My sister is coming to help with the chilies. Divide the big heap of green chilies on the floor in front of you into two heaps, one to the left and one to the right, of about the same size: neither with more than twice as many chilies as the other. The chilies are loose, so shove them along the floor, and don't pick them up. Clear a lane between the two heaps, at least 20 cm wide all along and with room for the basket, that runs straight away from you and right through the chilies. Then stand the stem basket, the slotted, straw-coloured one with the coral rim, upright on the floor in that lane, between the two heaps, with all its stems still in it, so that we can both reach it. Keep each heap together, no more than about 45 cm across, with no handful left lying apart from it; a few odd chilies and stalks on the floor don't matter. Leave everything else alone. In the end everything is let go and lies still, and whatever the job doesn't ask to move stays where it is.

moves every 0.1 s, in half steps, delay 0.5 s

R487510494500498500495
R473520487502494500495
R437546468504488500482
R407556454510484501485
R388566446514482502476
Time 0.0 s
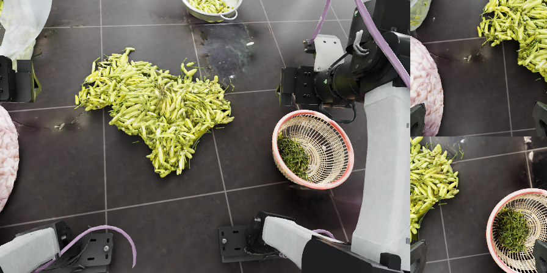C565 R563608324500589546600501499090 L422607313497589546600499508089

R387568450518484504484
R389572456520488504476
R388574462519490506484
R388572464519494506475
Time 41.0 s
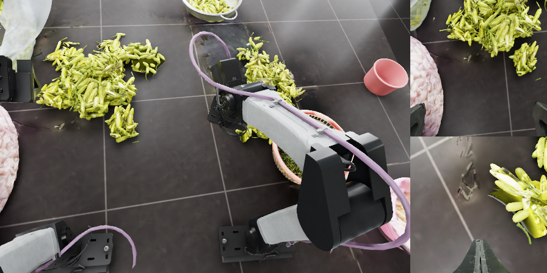C565 R534663335511593535594501467000 L422607313497589546600499508089

R552516517509506493500
R561508514507504493500
R560506507505502493500
R554508501503498494500
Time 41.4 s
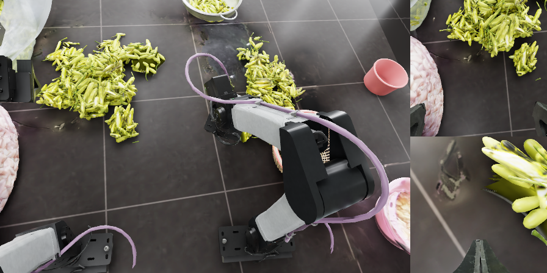C565 R535677333514594532592499462000 L422607313497589546600499508089

R552504500501496494500
R554502501501496494500
R559502499501498492500
R559502495501500492500
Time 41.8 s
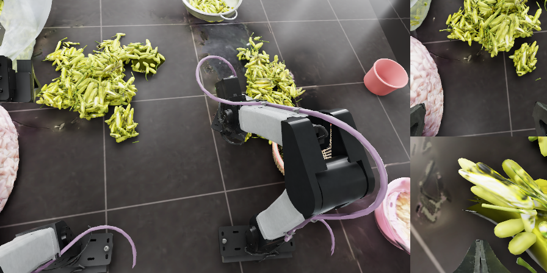C565 R542679336516592535591501458000 L422607313497589546600499508089

R561502494501500490500
R542484487499502488500
R525466481499504488500
R510432471498500488500
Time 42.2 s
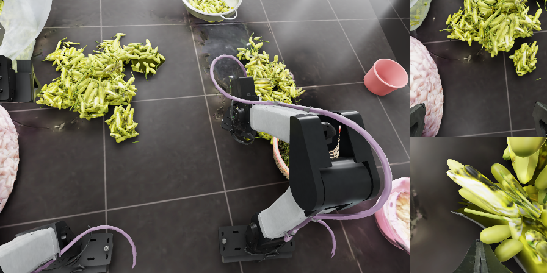C565 R549679338514592536591502459000 L422607313497589546600499508089

R500400468497494490500
R507370463495484491500
R510362453489474493500
R513394445485474494500
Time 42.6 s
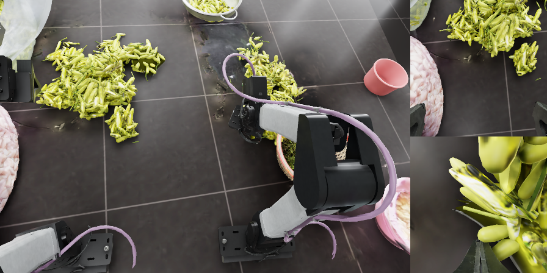C565 R553679339511593536592504460000 L422607313497589546600499508089

R513430443480476496500
R510476449480484496500
R505496460484490496500
R503498476491494495500
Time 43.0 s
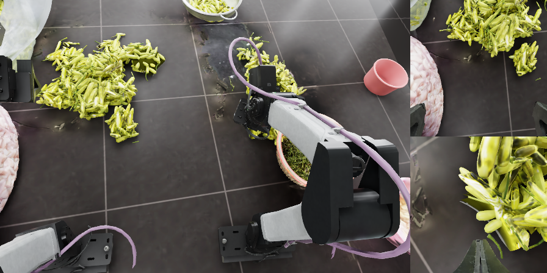C565 R553663337511592538593503464000 L422607313497589546600499508089

R504494486
R505492493
R504492497
R504492499
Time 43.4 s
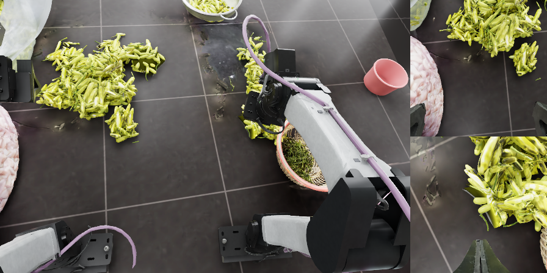C565 R554651333508594534596501474000 L422607313497589546600499508089

R502492500
R504492500
R504496500
R504498500
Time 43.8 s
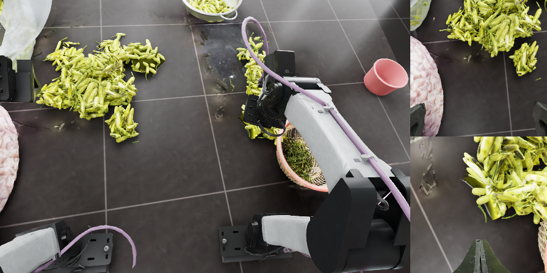C565 R554652331508595531597500476000 L422607313497589546600499508089

hold
hold
hold
hold
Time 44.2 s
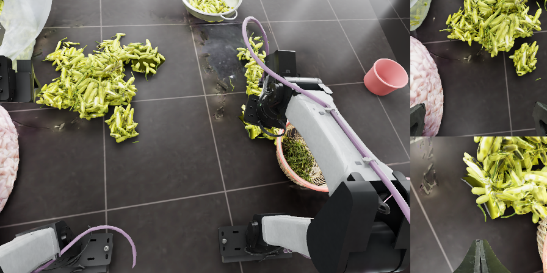C565 R554651330508595531597500476000 L422607313497589546600499508089

hold
R507500493494500497514
R514500486489500495508
R532498466473498487521
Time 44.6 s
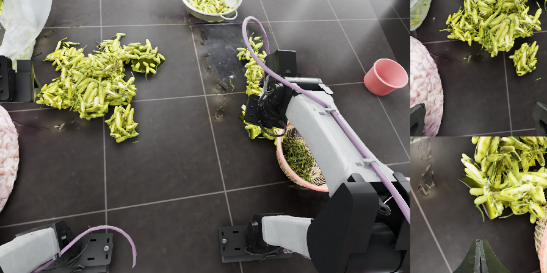C565 R555650330509594531597499475000 L422607313497589546600499508089

R549500446458496481514
R563506429445496475527
R569514418437494472518
R554516422444494477516
R543514431452494480507
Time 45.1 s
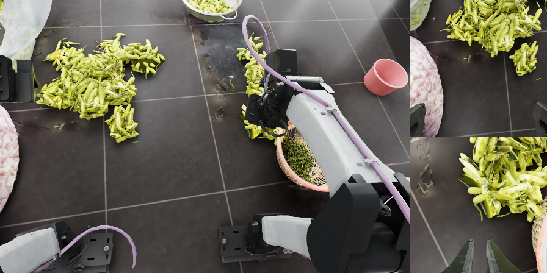C565 R555649330510595530597497476013 L422607313497589546600499508089

R526510451467496488500
R516510468477498493500
R511510479484498496500
R506512485486500498500
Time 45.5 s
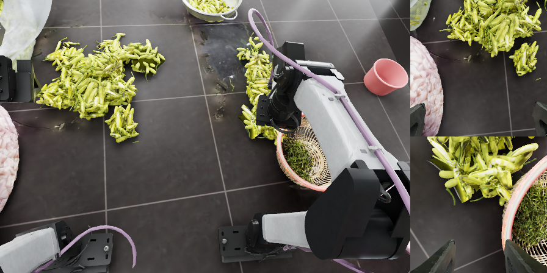C565 R564647324521597513596482479043 L422607313497589546600499508089

R506512487488500499500
R506512487488500499500
R503510488490500499500
R503506492494500499500
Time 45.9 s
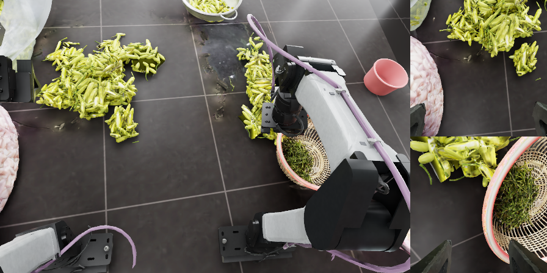C565 R567647318527596502595474483048 L422607313497589546600499508089

R501504494
hold
hold
hold
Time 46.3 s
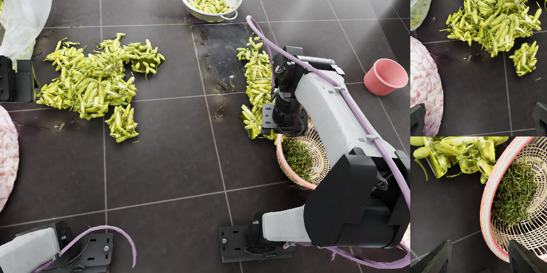C565 R568648317527596498595473484048 L422607313497589546600499508089

R504512497
R511520495
R521542495
R529558498
R528564503
R523564511506498501500
R516560516508496501500
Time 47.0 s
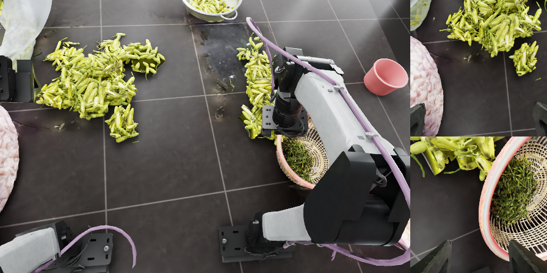C565 R569648316528596496595472485048 L422607313497589546600499508089

R514558518508496501500
R510546515508498499500
R506534517508498499500
R504520517508498499460
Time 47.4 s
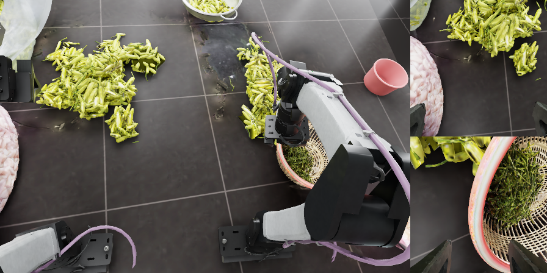C565 R573657313527596493595472485048 L422607313497589546600499508089

R502512512508498501460
R501508508506500501473
R499508506504500500488
R499508506504500500489
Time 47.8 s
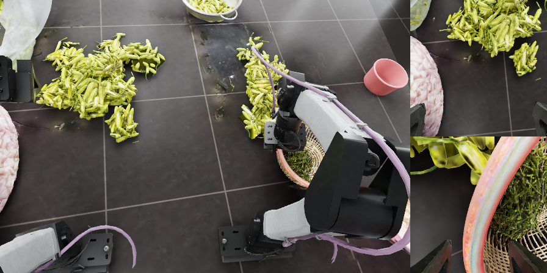C565 R575664313527596493595472485048 L422607313497589546600499508089

R499508506504500500489
R497490508
R495472507
R491428509
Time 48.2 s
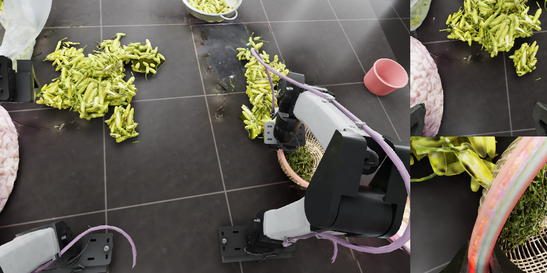C565 R576665314527596495595472486013 L422607313497589546600499508089

R488384515
R486346514
R485334504
R482364486
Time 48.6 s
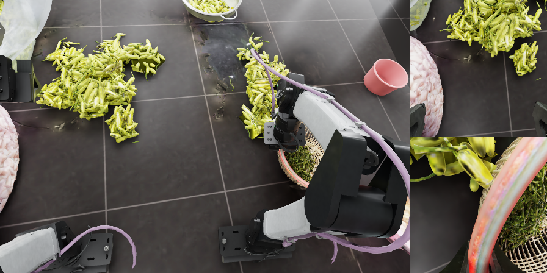C565 R576666314528596495595472486013 L422607313497589546600499508089

R483400472492502501490
R486442464490502501490
R490464468492502501490
R491474479
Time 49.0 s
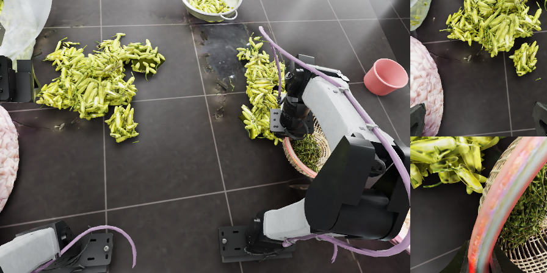C565 R576651319527596499595473485013 L422607313497589546600499508089

R491474489
R493474493
R493474495
R494478497
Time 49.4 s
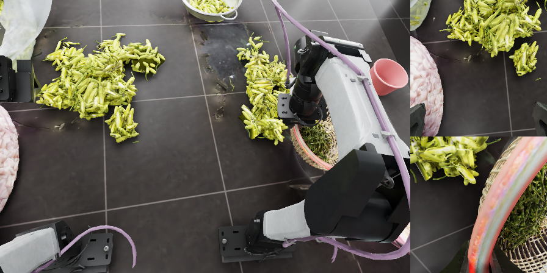C565 R574639319527596497595473485013 L422607313497589546600499508089

R496482498
R498490498
R500496498
hold
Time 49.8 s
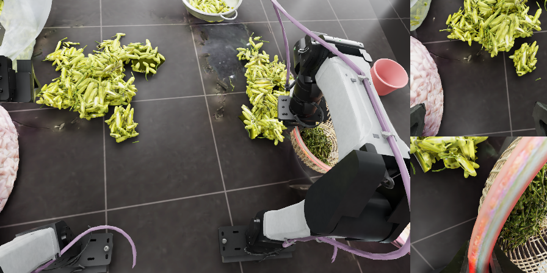C565 R574638317526596495595473486013 L422607313497589546600499508089

hold
hold
R487502508500492498490
R472502517500486498490
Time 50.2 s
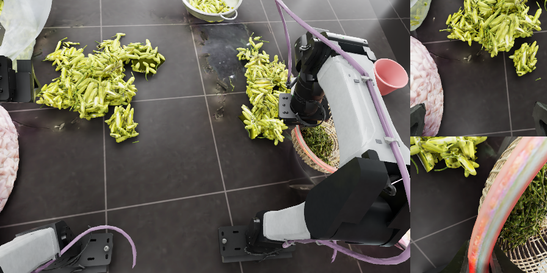C565 R573636317527596496595473485013 L422607313497589546600499508089

R435502536500466498490
R411502551500452500490
R389504567500438500490
R382512574496432498490
R378518575494428497490
R375516579496428498490
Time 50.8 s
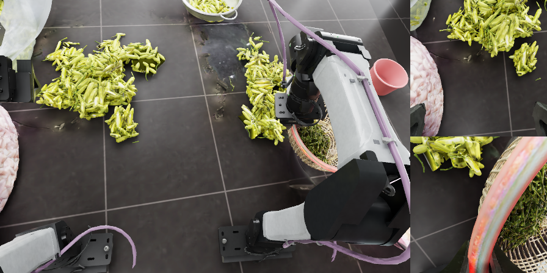C565 R570635318527596498596473490013 L422607313497589546600499508089

R375516581498426498490
R373514581498426500490
R373516581498424500490
R371518581498422500490
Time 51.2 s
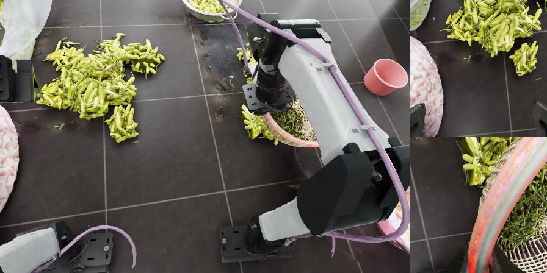C565 R551634327526596507594473520013 L422607313497589546600499508089

R382534570496424500490
R394548561496424498490
R424582545494446497490
R443606537496466500490
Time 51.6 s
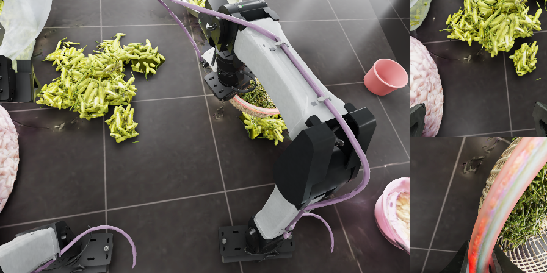C565 R530634339522596516580473553013 L422607313497589546600499508089

R466628530498482502490
R479644522500490502490
R483630520502492502490
R483608524503494504490
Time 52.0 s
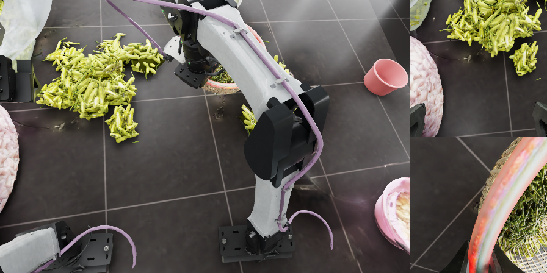C565 R512637348515596522556473578013 L422607313497589546600499508089

R480580528505494507490
R481566526505494507490
R486556518503496504490
R490552513
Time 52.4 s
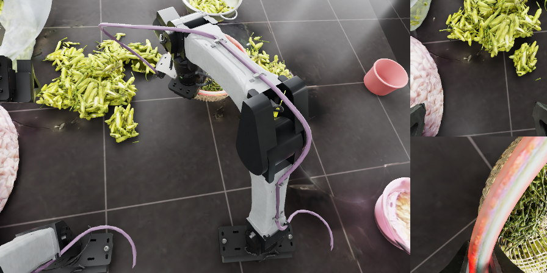C565 R509653349516597520549475584013 L422607313497589546600499508089

R493546507
R493540505
R496536503498496500529
R496536503496496500529
